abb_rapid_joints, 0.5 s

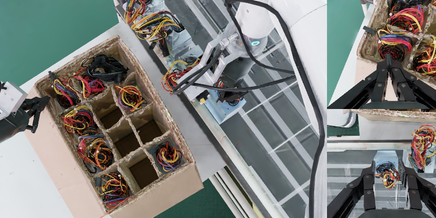R joints -18 75 3 48 -5 -86 -18, 388 -260 429, -8 14 -99, 99 16 -6, 38. L joints -100 60 50 -36 82 72 -17, 571 113 293, 30 -60 -74, -89 -45 0, 0. Camera 233 -63 1305, 19 -9 -98, -42 -91 0
T_ROB_R: MoveAbsJ [-18.3,75.5,2.7,48.1,-5.4,-85.7,-17.6], vmax, fine, tool0;
T_ROB_R: g_MoveTo 38.1;
T_ROB_L: MoveAbsJ [-100.0,59.8,50.4,-35.6,81.8,72.3,-17.3], vmax, fine, tool0;
T_ROB_L: g_MoveTo 0.0;

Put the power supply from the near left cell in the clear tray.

T_ROB_R: MoveAbsJ [-14.6,81.6,4.9,60.5,-1.9,-78.5,-11.1], vmax, fine, tool0;
T_ROB_R: g_MoveTo 38.8;
T_ROB_L: MoveAbsJ [-100.3,60.0,50.7,-35.1,82.1,72.5,-17.2], vmax, fine, tool0;
T_ROB_L: g_MoveTo 0.1;
